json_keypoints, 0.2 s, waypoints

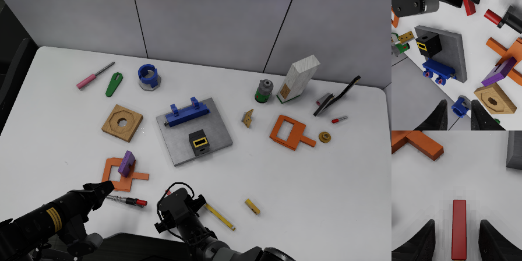R 230 43 18, 52 48 -71, 67 -74 0, 38. L 199 176 208, 62 -37 -69, -28 73 -63, 20. Camera 101 -46 870, 38 6 -92, 16 -99 0
{"right": {"points": [166.9, -14.4, 103.0, 210.0, 64.2, 18.1, 249.1, 21.1, 18.0]}, "left": {"points": [124.5, 219.5, 291.4, 193.4, 190.1, 195.4, 204.5, 160.9, 220.8]}}

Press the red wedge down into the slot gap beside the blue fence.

{"right": {"points": [167.7, -14.4, 103.5, 223.0, 50.0, 18.2, 236.4, 35.2, 18.1]}, "left": {"points": [124.5, 219.5, 291.4, 193.5, 189.7, 195.8, 204.3, 161.3, 220.5]}}
